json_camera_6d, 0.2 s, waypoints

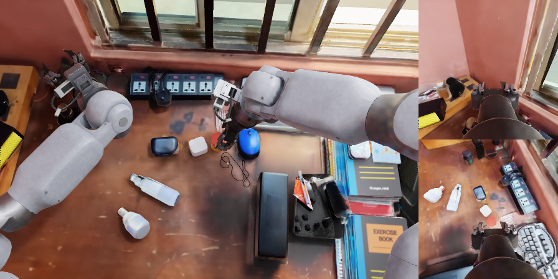R 29 -7 1004, -29 28 92, 31 -88 37, 63. L -402 -211 974, -63 -53 57, 75 -61 26, 63. Camera 989, 0 -39 -92
{"right": {"position": [0.029, -0.007, 1.004], "rotation": [-0.906, -0.389, -0.164, 0.311, -0.877, 0.366], "gripper": 0.063}, "left": {"position": [-0.402, -0.211, 0.974], "rotation": [-0.207, -0.586, -0.784, 0.749, -0.610, 0.258], "gripper": 0.063}}

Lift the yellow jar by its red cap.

{"right": {"position": [0.027, -0.001, 1.019], "rotation": [-0.907, -0.390, -0.160, 0.312, -0.876, 0.368], "gripper": 0.064}, "left": {"position": [-0.402, -0.211, 0.974], "rotation": [-0.206, -0.585, -0.784, 0.750, -0.609, 0.257], "gripper": 0.063}}
